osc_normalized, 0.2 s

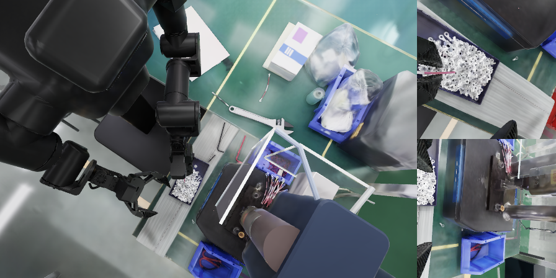R 268 -234 177, 81 10 -57, 13 -99 1, 95. L 253 -125 68, 28 -42 -87, -83 -55 0, 11. Camera 343 -85 1038, -9 14 -99, 84 55 0

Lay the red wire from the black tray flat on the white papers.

[0.000, 0.000, 0.000, 0.000, 0.000, 0.000, -1.00, 0.008, 0.002, -0.024, 0.000, -0.005, 0.001, 0.74]
